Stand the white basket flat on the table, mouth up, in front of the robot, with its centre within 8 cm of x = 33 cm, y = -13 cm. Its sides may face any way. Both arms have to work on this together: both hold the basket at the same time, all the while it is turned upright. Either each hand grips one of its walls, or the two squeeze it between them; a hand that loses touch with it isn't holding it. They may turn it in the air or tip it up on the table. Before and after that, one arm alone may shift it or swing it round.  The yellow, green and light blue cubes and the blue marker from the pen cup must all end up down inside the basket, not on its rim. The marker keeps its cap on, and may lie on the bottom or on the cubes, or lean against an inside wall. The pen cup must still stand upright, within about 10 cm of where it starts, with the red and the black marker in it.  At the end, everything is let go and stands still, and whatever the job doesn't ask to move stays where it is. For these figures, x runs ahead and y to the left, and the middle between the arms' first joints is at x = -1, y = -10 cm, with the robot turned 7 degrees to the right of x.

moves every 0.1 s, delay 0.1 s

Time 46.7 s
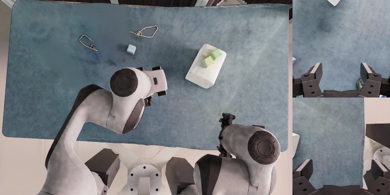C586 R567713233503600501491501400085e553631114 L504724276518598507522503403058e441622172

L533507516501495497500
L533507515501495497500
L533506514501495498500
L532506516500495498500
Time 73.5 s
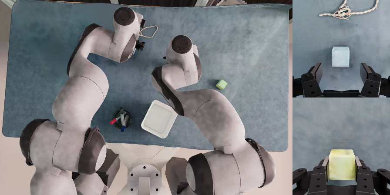C586 R531779309502600500517500401032e554651213 L483772329500600499594500465057e448655230

R493460459501499495490
R494463458501499495490
R495463457501499494490
R494463457501499494490
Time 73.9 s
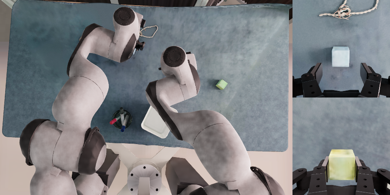C586 R529762294509600502519500402032e551637196 L483772329500600499594500465057e448655230

R493464456501499495490
R494466456501499495490
R496472461501499495490
R495477466501499496490
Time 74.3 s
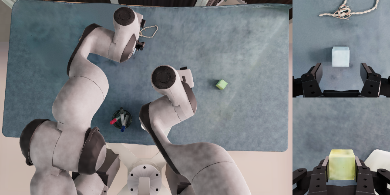C586 R526748276516599504521500402032e551627178 L483772329500600499594500465057e448655230

R495483470501500497490
R496485470501500497490
R495488467500499497490
R496491468500500497490
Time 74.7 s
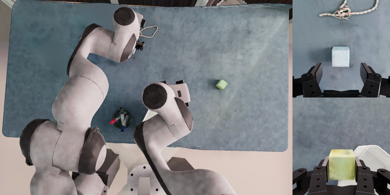C586 R523741264521598505522500402032e551623164 L483772329500600499594500465057e448655230

R498496480
R498498483500500499490
R497500483500500499490
R496499480500500498490
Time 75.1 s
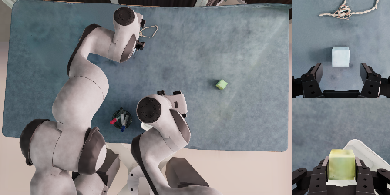C586 R522739256524597505522500403032e551622157 L483772329500600499594500465057e448655230

R497498483
R500499492
R500500493500500500490
R499500492
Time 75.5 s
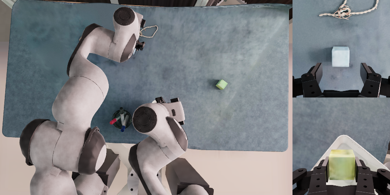C586 R521739251525597505523500403032e552622152 L483772329500600499594500465057e448655230

R499500490501499499490
R499500491
R499500492
R499500492
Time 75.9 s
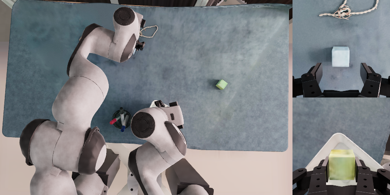C586 R521739248526596506524500403032e552622150 L483772329500600499594500465057e448655230

R499499494
R500499496
hold
hold
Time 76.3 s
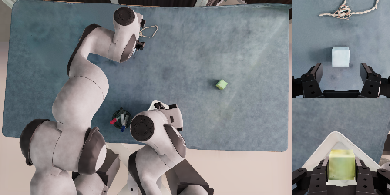C586 R521739246526596507524500403032e552622149 L483772329500600499594500465057e448655230

hold
R500515500
R501530501
R500538502
R500536503500499499490
R500532502
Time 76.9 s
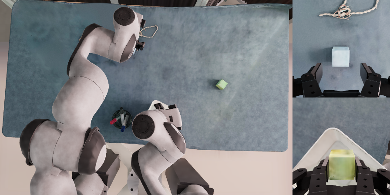C586 R521750246526596506524499403032e550622156 L483772329500600499594500465057e448655230

R500533501
R500535501
R500533502
R499534502 L500510501
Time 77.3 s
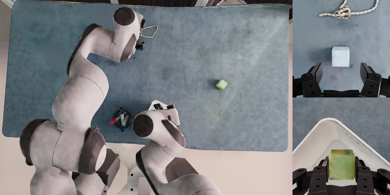C586 R521764246527596506524499403032e549624168 L483772329500600499594500465057e448655230

R500535502 L500520502
R500533503 L500528503
R500532502 L501527504
R499522502 L501521505
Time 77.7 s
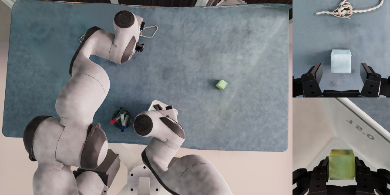C586 R521778246527596506524499403032e547628180 L483780330500600499594500465057e449659232

R499514502 L501519504
R499505502501500500514 L500514503
R499503501501500500513 L500509502
R500502500500500500513 L500502502501501500460
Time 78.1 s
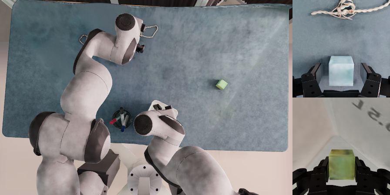C586 R521783246527596506524500403035e547631186 L483787330500600499594499466057e450663235

R500501500500500500508 L500501502500501500460
R500485500 L500502501500500501460
R500470500 L500501501500500501460
R500467499 L500500501500500501464
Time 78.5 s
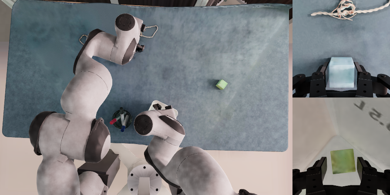C586 R521780247527596507524500403045e547630184 L483788331500600500594500465034e450664235

R500470497 L500501501500500500467
R500473497 L500501500500500500467
R501463500 L500500500500500500467
R501471498
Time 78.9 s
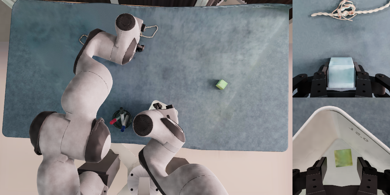C586 R521767247527596507524500403045e548625171 L483788331500600500594500465032e450663235

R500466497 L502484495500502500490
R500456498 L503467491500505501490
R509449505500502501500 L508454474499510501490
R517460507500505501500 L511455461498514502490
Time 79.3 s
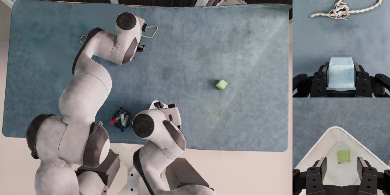C586 R521750247527596507523501403045e550623158 L484779329499600500591500460032e449659231

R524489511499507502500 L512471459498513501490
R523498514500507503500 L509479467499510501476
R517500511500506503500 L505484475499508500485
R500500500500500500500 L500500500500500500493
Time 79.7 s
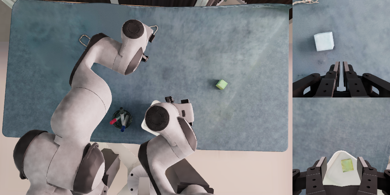C586 R530743252524597505514502401045e552622153 L489767315497600498583501445004e449646222

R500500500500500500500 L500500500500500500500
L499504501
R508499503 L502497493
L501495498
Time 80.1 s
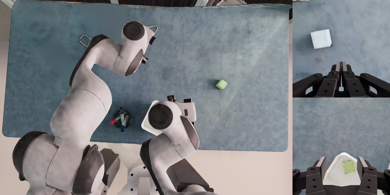C586 R531743252524597505512502401045e552622153 L489767314497600498582501443001e449646221

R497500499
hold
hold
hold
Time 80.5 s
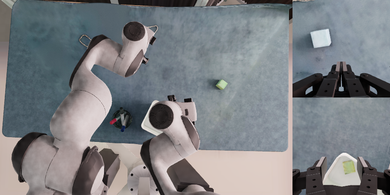C586 R531743252524597505513502401045e552622153 L489766313497600498582501443001e449645220

R508503504500501500500 L498503508500497499540
R517507509500502501500 L496507517501494499540
R525511515500506502500 L495511523501494499540
R527512517501508503500 L496511521501494499540
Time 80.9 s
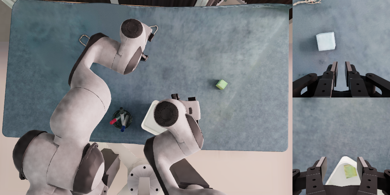C586 R536744254523597504509502400045e553622155 L488768318498600499585501448017e449647222

R526511518501509503513 L497510519501494499537
R526510517501509503513 L496511518501493499529
R526512516500509503510 L498517515500494499521
R525511517501509503500 L499521512500496499512
